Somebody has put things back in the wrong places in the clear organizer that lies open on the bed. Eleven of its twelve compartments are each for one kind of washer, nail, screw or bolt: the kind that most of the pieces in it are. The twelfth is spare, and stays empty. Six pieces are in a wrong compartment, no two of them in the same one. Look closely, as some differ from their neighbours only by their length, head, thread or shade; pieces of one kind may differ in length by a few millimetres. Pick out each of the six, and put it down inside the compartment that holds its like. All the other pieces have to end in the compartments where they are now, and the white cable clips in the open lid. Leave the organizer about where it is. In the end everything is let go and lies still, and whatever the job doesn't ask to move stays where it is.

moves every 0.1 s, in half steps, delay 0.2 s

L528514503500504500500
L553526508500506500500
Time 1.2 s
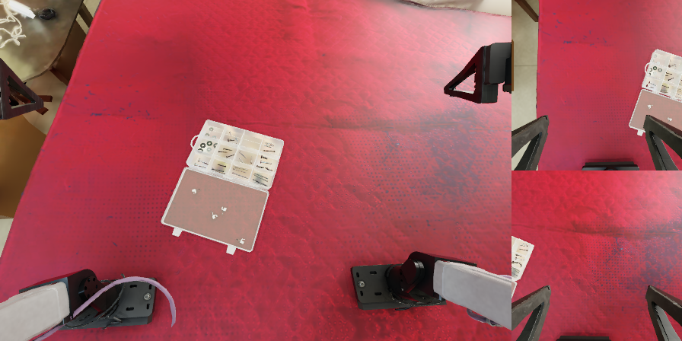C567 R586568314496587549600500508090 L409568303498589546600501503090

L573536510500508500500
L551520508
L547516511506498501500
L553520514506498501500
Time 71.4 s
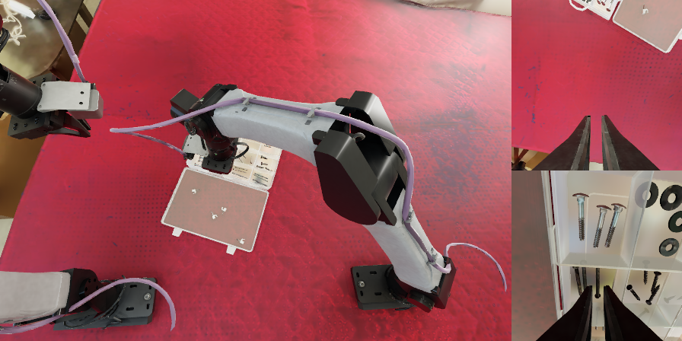C567 R480642314493600504521498598010 L416597313520597510518507402010

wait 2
R500476500
R500454500
R498436502
R496424502
R513428493498506498509
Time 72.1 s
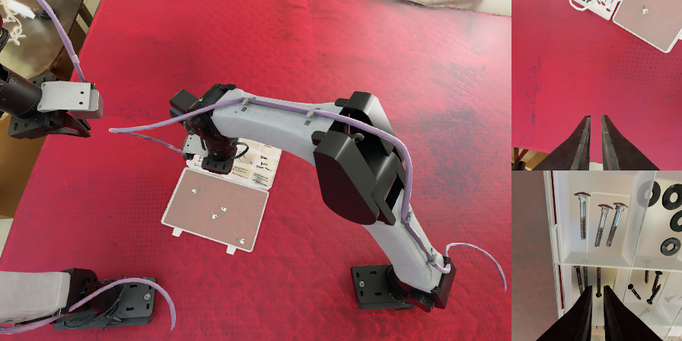C567 R480641313494600504521498598010 L416597313520597510518507402010

R532432485494512495509
R553448476495516493505
R561452475496518496500
R550454481498516498500
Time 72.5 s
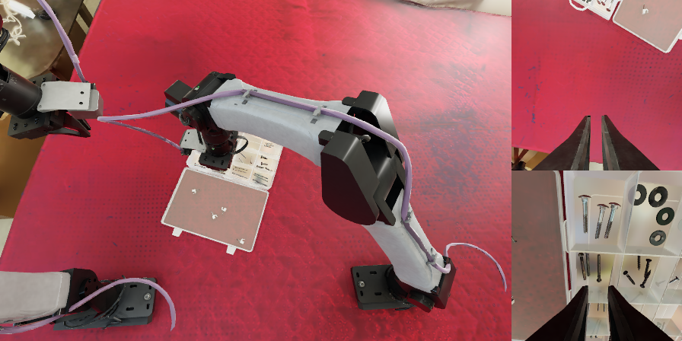C567 R481636312496600502524499597018 L416597313520597510518507402010

R533466494500516502490
R526478499502516502490
R530486497500516500495
R522478504502512502500
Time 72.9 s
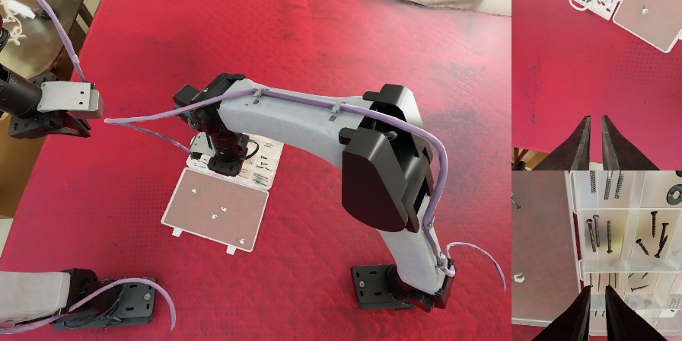C567 R488635307501600499530501595011 L416597313520597510518507402010

R507474511505508507500
R500474514507504509500
R501480512505504509500
R501482512505504509500
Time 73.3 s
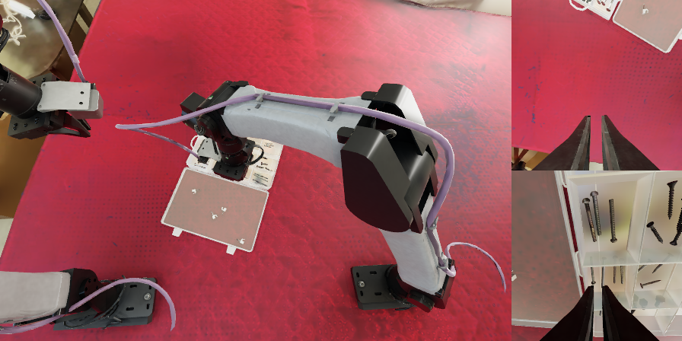C567 R491637306504600496534502594008 L416597313520597510518507402010

R501482512505502509500
R501484512505502507500
R500478514505502507500
R500474514505502507500
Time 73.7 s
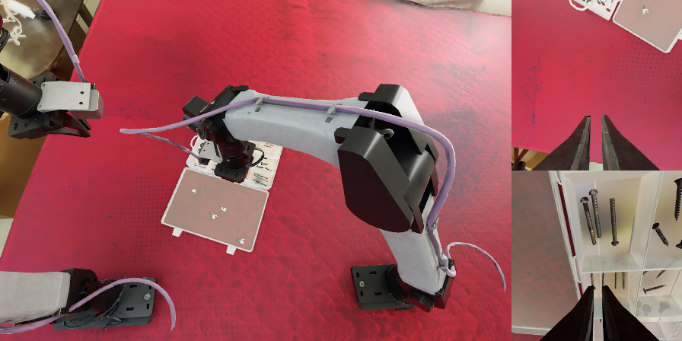C567 R491640306503600497534502594008 L416597313520597510518507402010

R503474512503502506500
R503474510504502504500
R505474511504502504500
R505472511504502504500
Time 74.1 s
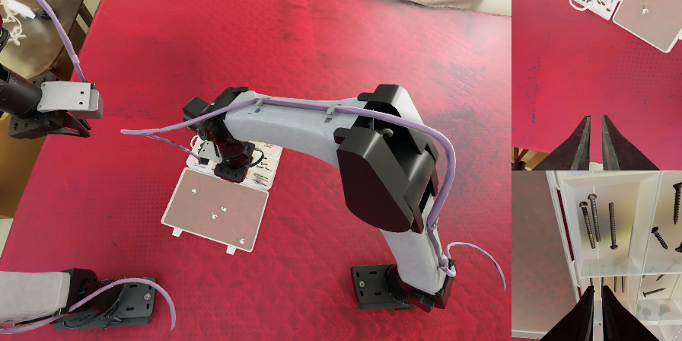C567 R491640306502600498534501594008 L416597313520597510518507402010

R505474509
R501476506
R500486502
hold
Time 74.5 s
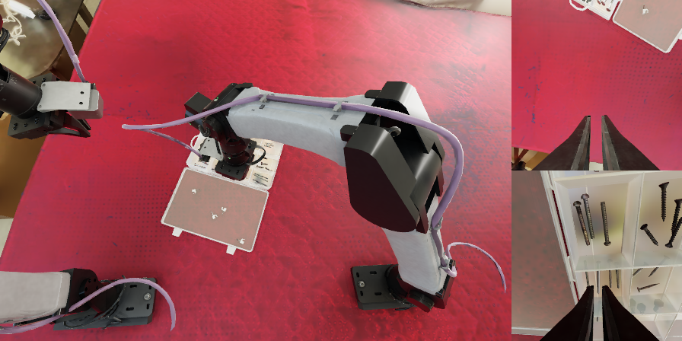C567 R491639307501600498535501593008 L416597313520597510518507402010

R502504498
R502504498
R502504498
R502504498
R502504498
R502504498
R500504498
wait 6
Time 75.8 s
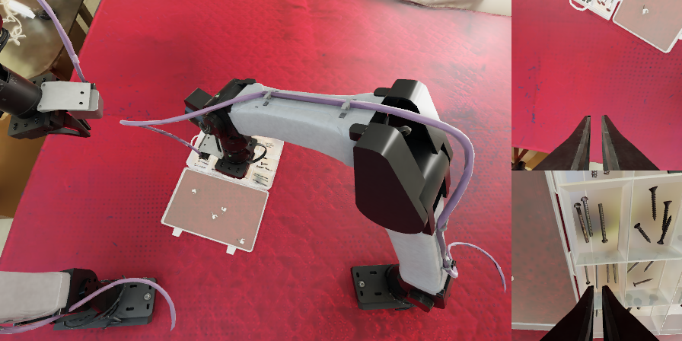C567 R491636308500600499536501593008 L416597313520597510518507402010

R502514498
R502524498
R502524498
R500526502
R496526504
R496530504
R496528502
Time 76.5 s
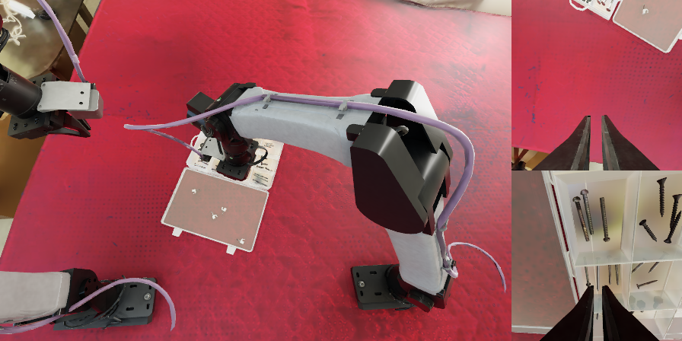C567 R492638307500600499536501593008 L416597313520597510518507402010

R498530502
R500534500
R500534500
R500530500
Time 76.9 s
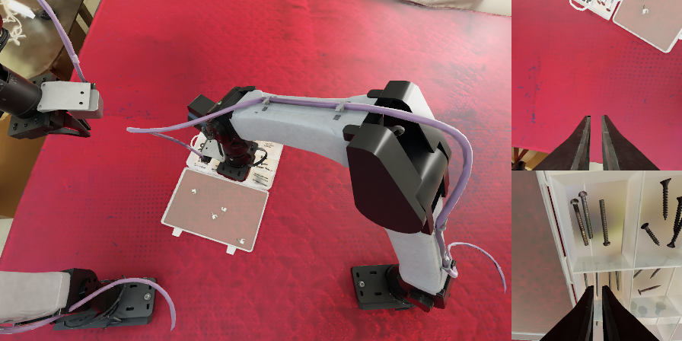C567 R492640307500600500536501593008 L416597313520597510518507402010

R498524502
R498518502
R498516502
R500516502
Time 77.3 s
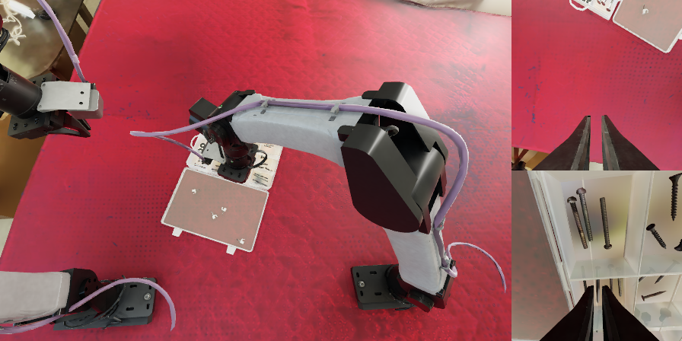C567 R492642307500600499536501593008 L416597313520597510518507402010

R500516502
R500514500
R500510500
R500506500
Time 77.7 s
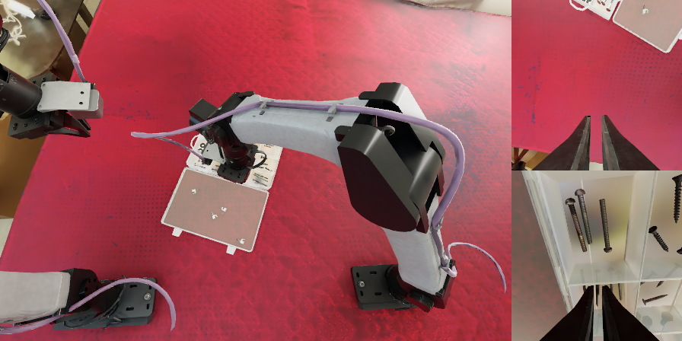C567 R492643307500600499536501593008 L416597313520597510518507402010

R500504500
R500504500500500500493
R500504500500500500493
hold
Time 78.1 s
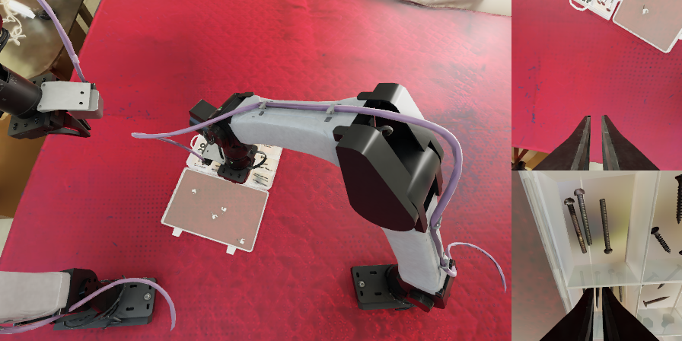C567 R492644307500600499536501593005 L416597313520597510518507402010

R502504498
R502480498
R502458498
R502430500
R502402500
R502410502
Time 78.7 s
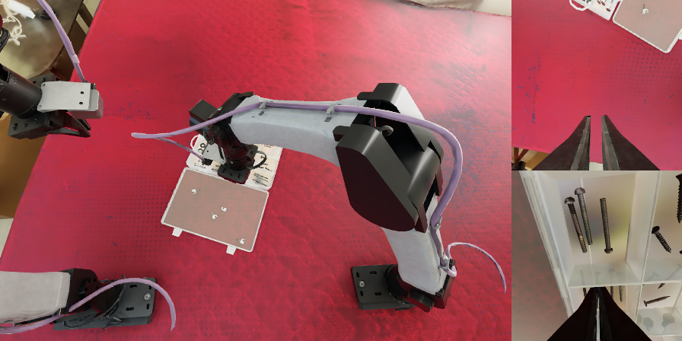C567 R492643307501600499536501593002 L416597313520597510518507402010

R508428499
R517444496
R514450498
R510454499503500506499
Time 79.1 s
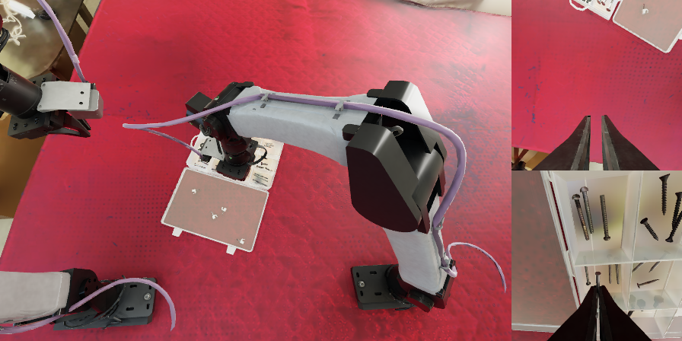C567 R493638307502600498536501593002 L416597313520597510518507402010

R506454503503500506499
R502456504503500506499
R501456506503500506499
R499456506503500506499
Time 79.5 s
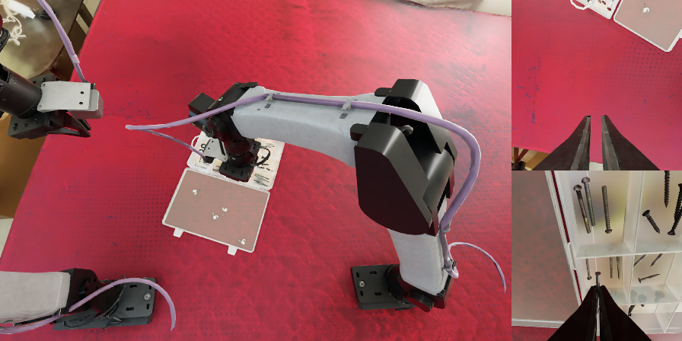C567 R494638306503600497535501594002 L416597313520597510518507402010

R499456506503502506499
R500458504503502506499
R496468504
R496482502
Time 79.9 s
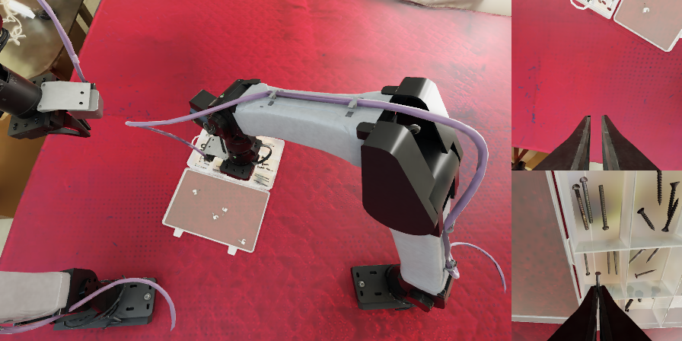C567 R495635306502600498536501593002 L416597313520597510518507402010

R496496502
R496502502
R496502502
R496502502
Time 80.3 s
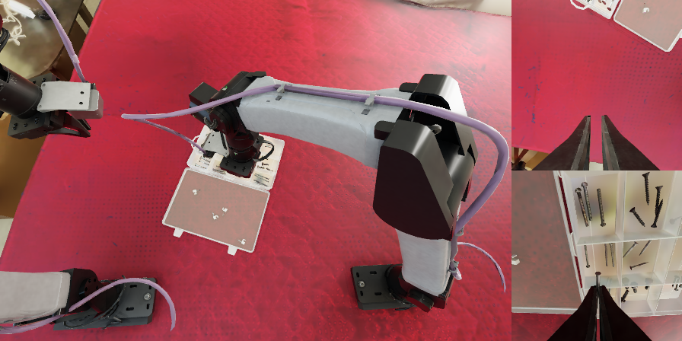C567 R495632306501600499536501593002 L416597313520597510518507402010

R496502502
R498504502
R498504500
R500506500
R500506500
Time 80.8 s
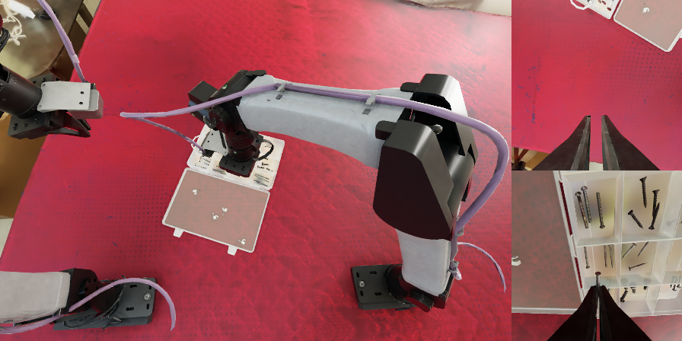C567 R494631307500600500536500593002 L416597313520597510518507402010

R500506500
R500504500
R500506500
R500504500
R500504500
R500504498
R500504498
R515492496500504500499
R527482491500508498499
R546484485500510498499
R554480484500512500499
R545476491504510504499
R533484496505510507499
R523494496505510507499
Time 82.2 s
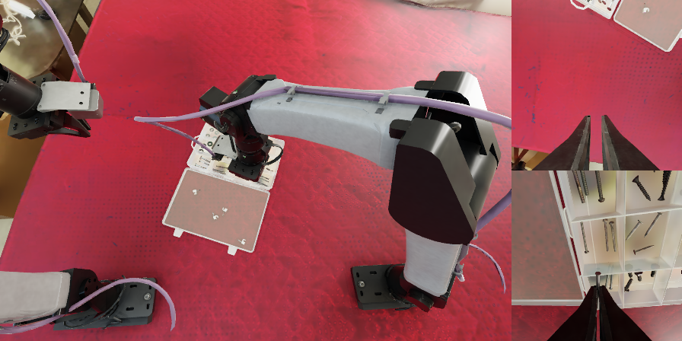C567 R500633304503600497539501592002 L416597313520597510518507402010

R521500494504508504499
R514498498504508504499
R508496501504504504499
R502496502504504504499
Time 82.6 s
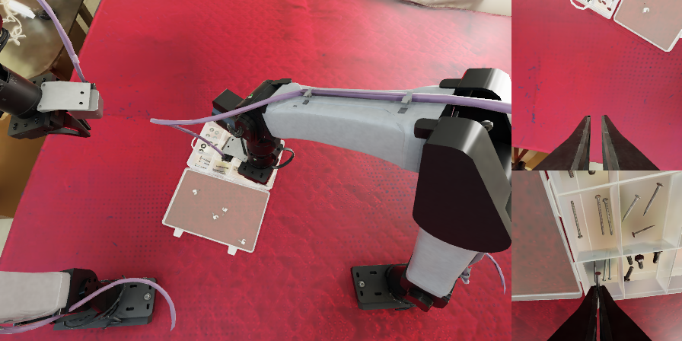C567 R505633303502600498543501590002 L416597313520597510518507402010

R500498502504502504499
R502502500
R504506498
R506502497
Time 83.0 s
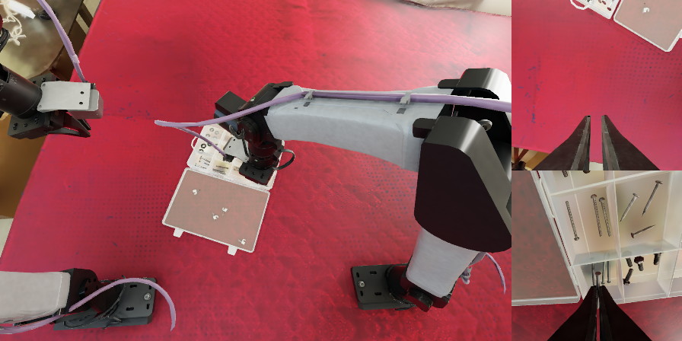C567 R506635303501600498545501589002 L416597313520597510518507402010

R504498496
R504496498
R504494498
R506494497
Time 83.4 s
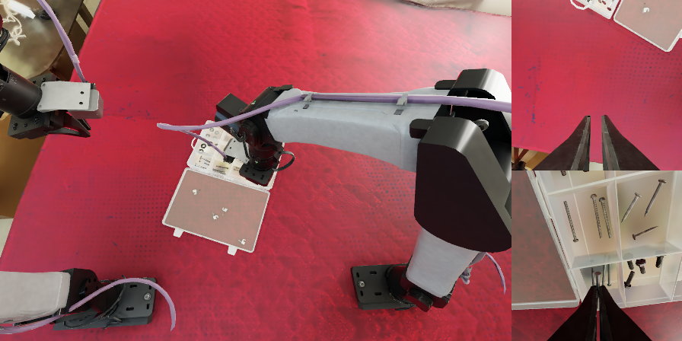C567 R506636303501600499545501589002 L416597313520597510518507402010

R506494497
R506494497
R502490498
R500490502
R498492502
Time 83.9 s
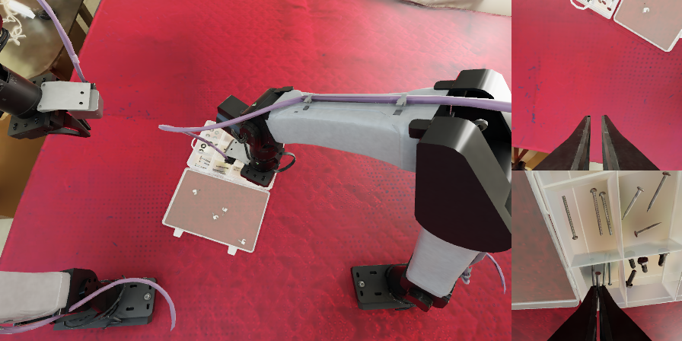C567 R506637303501600499545501589002 L416597313520597510518507402010

hold
hold
hold
R500510500
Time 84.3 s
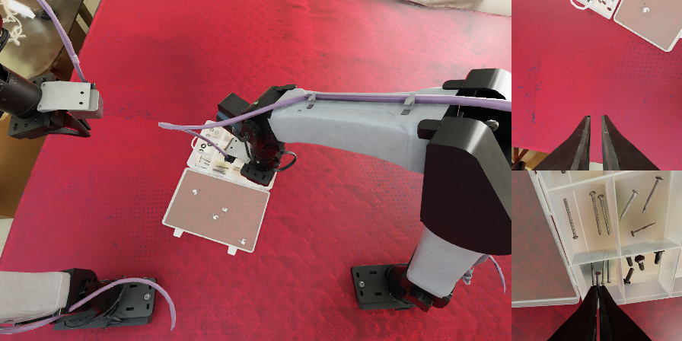C567 R506635303500600499545501589002 L416597313520597510518507402010

R500520500
R500524500
R500528500
R500530500
R500532500
R502534500
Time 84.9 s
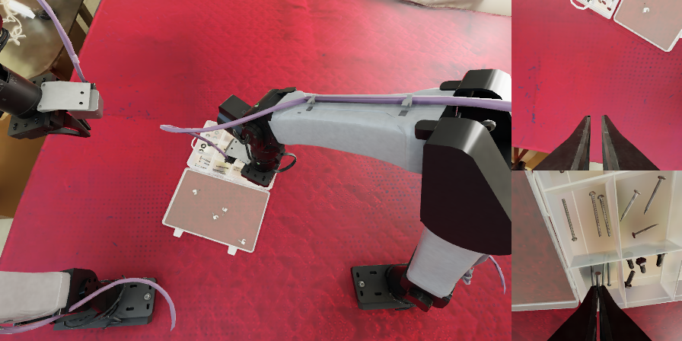C567 R506637303499600500545500589002 L416597313520597510518507402010

R502536500
R502534498496500496514
R504532496496500496508
R505532494496500496500
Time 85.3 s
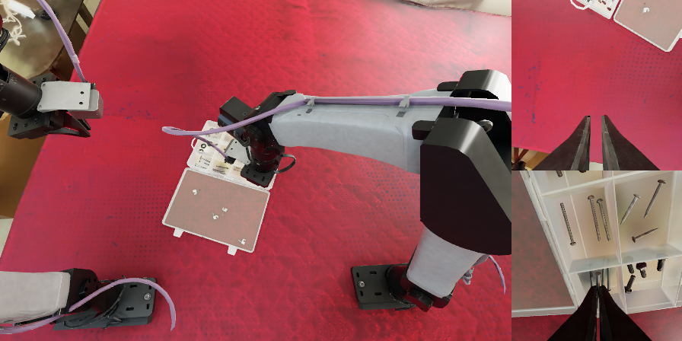C567 R506638304498600501545500589004 L416597313520597510518507402010

R507530495496500496500
R507528495495500493500
R504526496496500496500
R504522496
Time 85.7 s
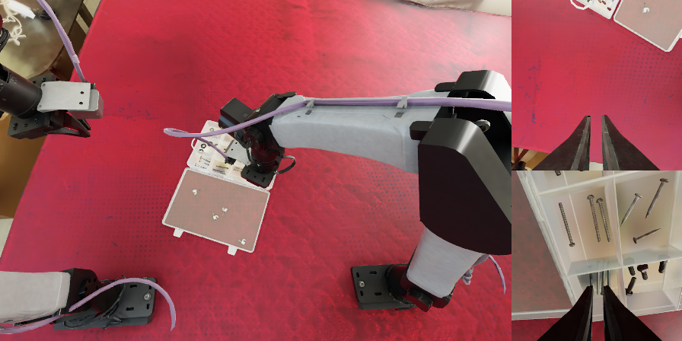C567 R506639304498600501546500589010 L416597313520597510518507402010

R502514498
R500506498
R500504498
hold
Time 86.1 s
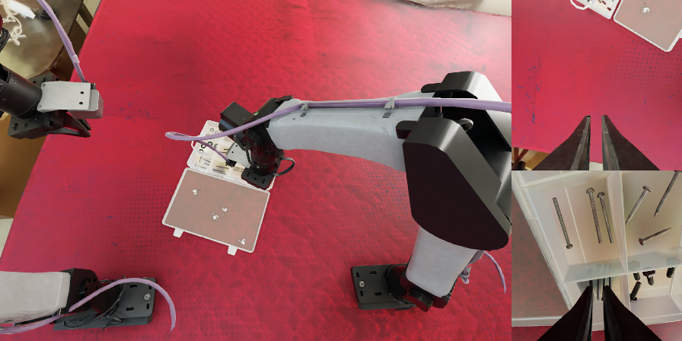C567 R506641303499600500546500589010 L416597313520597510518507402010

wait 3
R502478500
R502456500
R500426500
R496398504
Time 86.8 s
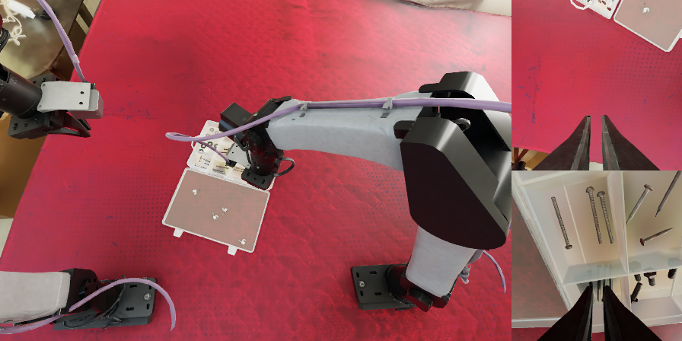C567 R507642303500600499546500589010 L416597313520597510518507402010

R485384523508494515540
R484380534513490528540
R483384544516486538540
R478390550517482542540
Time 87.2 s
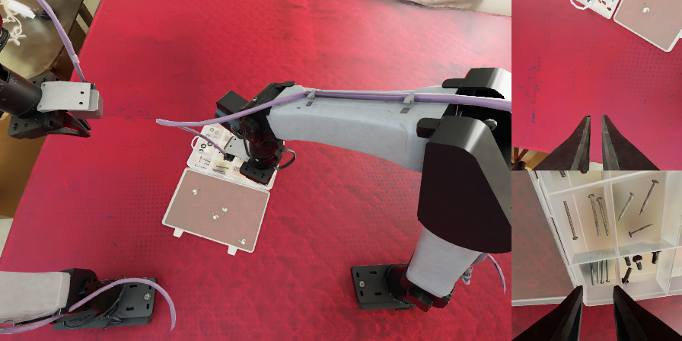C567 R506633304499600500545501589038 L416597313520597510518507402010

R468392553519478546531
R460392554521476549512
R453386557525474551500
R453380559526474553500
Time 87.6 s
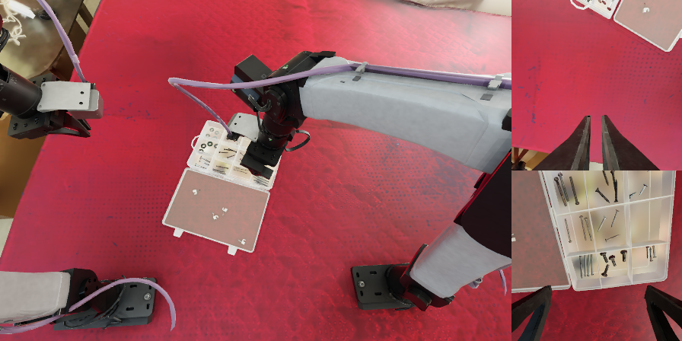C567 R506622311484599504541503591089 L416597313520597510518507402010

R459400542522480541500
R467420525519484530500
R473440511514488522500
R479448508512490517500
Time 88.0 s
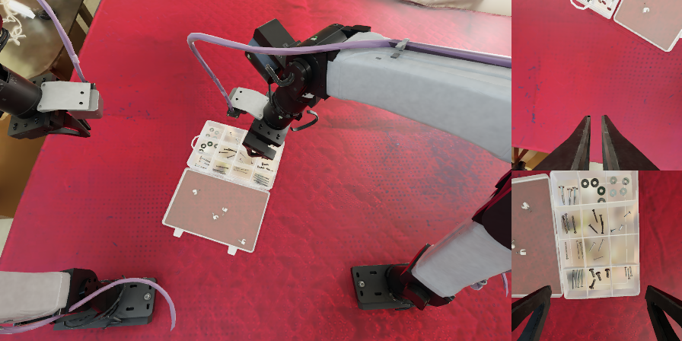C567 R503613319467594509534503594089 L416597313520597510518507402010

R481450506510492515500
R483450506511494513500
R485456506511496511500
R487466507509496509500
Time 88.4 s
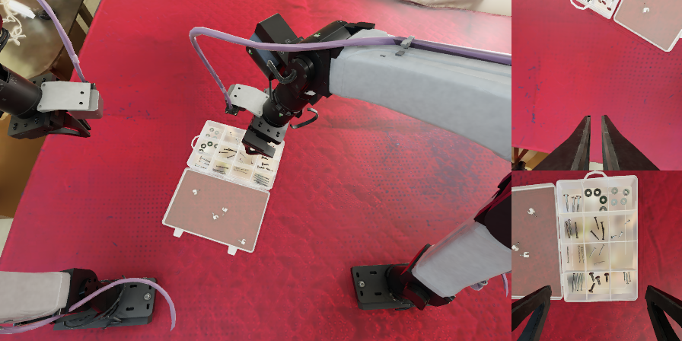C567 R501611319463593509531503595089 L416597313520597510518507402010

R494484503504498504500
hold
R500506500
R500506500
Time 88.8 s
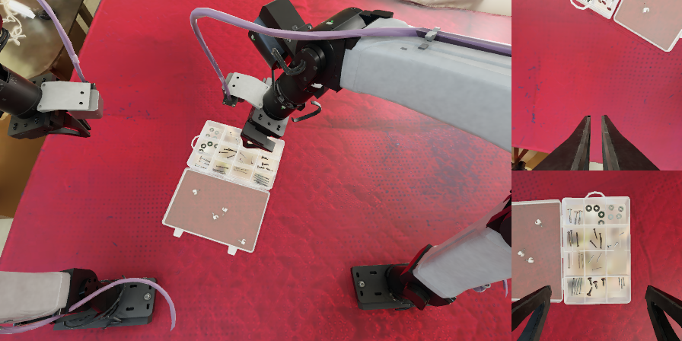C567 R500605320458590512530500596089 L416597313520597510518507402010

R502506500
R502506500
R502508498
R502508498
R502508498
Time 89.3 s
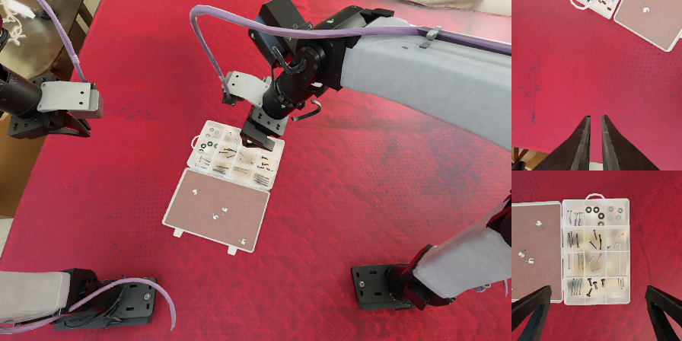C567 R499605320458590513529500596089 L416597313520597510518507402010

R502508498
R502508498
R500508500
R502508500
R500506500
R500504500
hold
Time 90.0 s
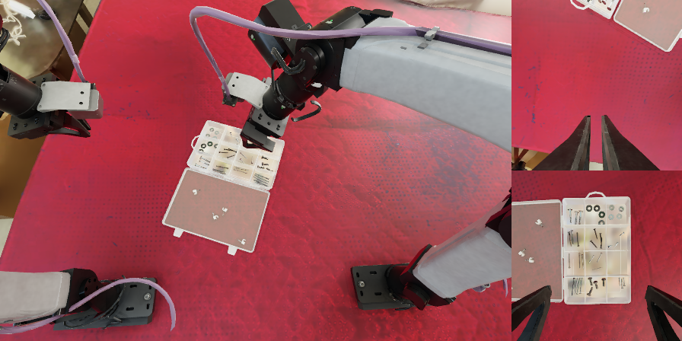C567 R499605320459590512529501596089 L416597313520597510518507402010

hold
hold
hold
hold
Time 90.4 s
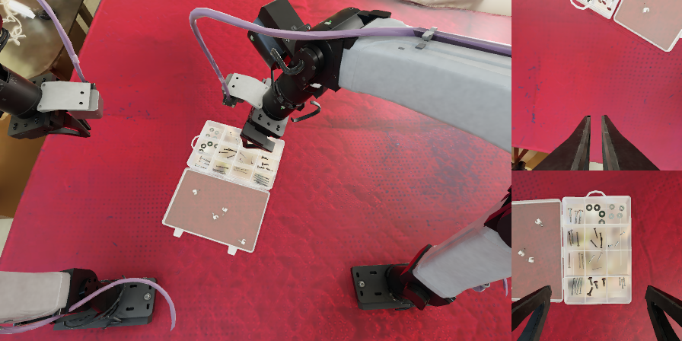C567 R500606320459590512529501596089 L416597313520597510518507402010

hold
hold
hold
hold
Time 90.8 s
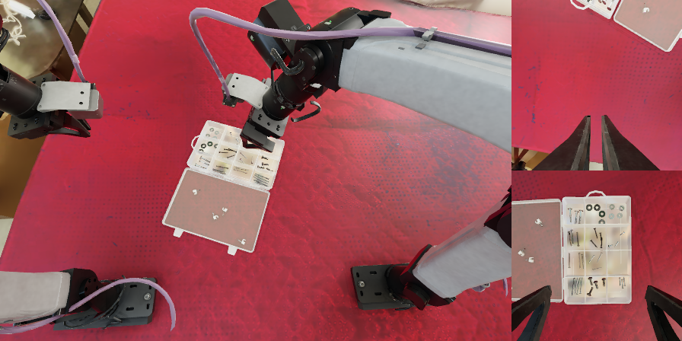C567 R500606320459590512529501596089 L416597313520597510518507402010

hold
hold
hold
hold
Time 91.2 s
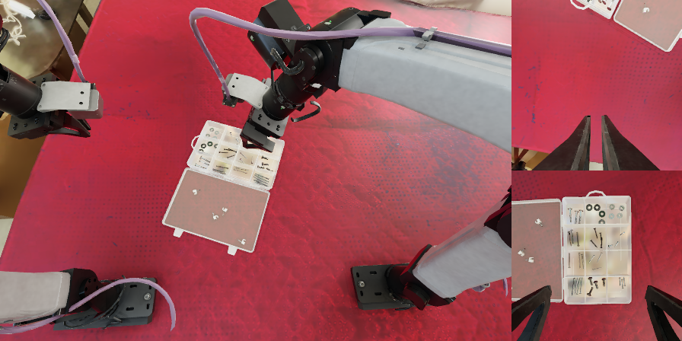C567 R500606320459590512529501596089 L416597313520597510518507402010

done
